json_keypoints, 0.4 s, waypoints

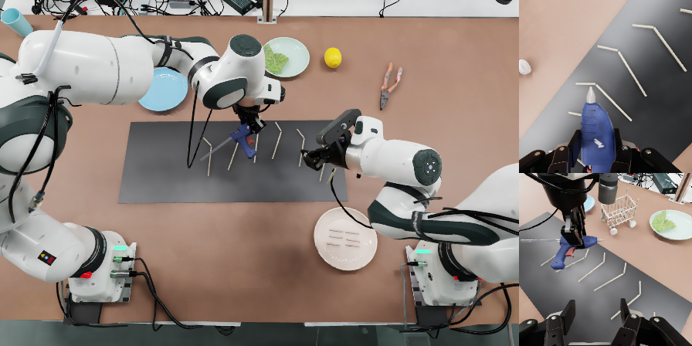R 281 -111 224, 48 48 -73, 68 -73 -3, 61. L 391 74 141, 0 1 -100, -74 -67 -1, 43. Camera -105 33 1017, 36 0 -93, 1 -100 0
{"right": {"points": [222.8, -168.4, 312.6, 253.1, -81.6, 225.7, 308.1, -140.5, 223.3]}, "left": {"points": [390.0, 72.6, 260.6, 367.2, 53.0, 140.2, 413.8, 94.8, 140.9]}}

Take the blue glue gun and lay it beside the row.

{"right": {"points": [218.3, -240.0, 321.3, 248.8, -155.3, 232.3, 304.0, -213.9, 231.8]}, "left": {"points": [371.4, 146.7, 256.3, 362.0, 140.4, 136.3, 380.7, 153.5, 136.3]}}
